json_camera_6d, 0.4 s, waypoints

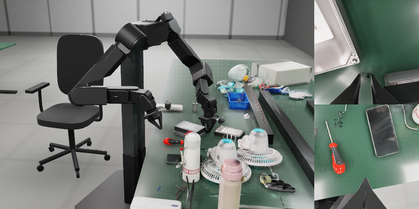R 15 113 1707, 44 88 18, -29 33 -90, 0. L 290 151 1962, 0 95 32, -75 21 -63, 16. Base. Camera 828, 0 -94 -34
{"right": {"position": [0.015, 0.113, 1.707], "rotation": [0.850, -0.341, -0.402, -0.291, 0.331, -0.897], "gripper": 0.000}, "left": {"position": [0.290, 0.151, 1.962], "rotation": [0.660, 0.245, -0.710, -0.751, 0.210, -0.625], "gripper": 0.016}, "base": [0.000, 0.000, 0.000]}

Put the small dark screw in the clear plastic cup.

{"right": {"position": [0.015, 0.113, 1.707], "rotation": [0.851, -0.340, -0.401, -0.291, 0.330, -0.898], "gripper": 0.000}, "left": {"position": [0.290, 0.153, 1.963], "rotation": [0.661, 0.244, -0.709, -0.750, 0.210, -0.627], "gripper": 0.012}, "base": [0.000, 0.000, 0.000]}
